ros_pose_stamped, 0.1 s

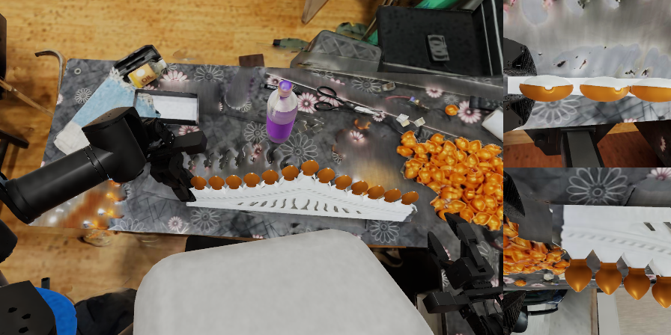R 266 -457 97, 85 20 -48, 49 2 87, 84. L 278 188 43, -40 -39 -83, -90 -3 44, 18. Camera 159 12 903, 24 2 -97, 10 -99 0
right_pose: {position: {x: 0.2665, y: -0.4573, z: 0.0966}, orientation: {x: 0.566, y: 0.649, z: 0.413, w: 0.297}}
right_gripper: {position: 0.0844}
left_pose: {position: {x: 0.2778, y: 0.1875, z: 0.0434}, orientation: {x: 0.716, y: -0.635, z: -0.020, w: 0.289}}
left_gripper: {position: 0.0180}

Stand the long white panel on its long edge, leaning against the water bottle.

right_pose: {position: {x: 0.2645, y: -0.4679, z: 0.1056}, orientation: {x: 0.567, y: 0.652, z: 0.408, w: 0.294}}
right_gripper: {position: 0.0839}
left_pose: {position: {x: 0.2897, y: 0.1954, z: 0.0444}, orientation: {x: 0.717, y: -0.639, z: -0.013, w: 0.279}}
left_gripper: {position: 0.0000}
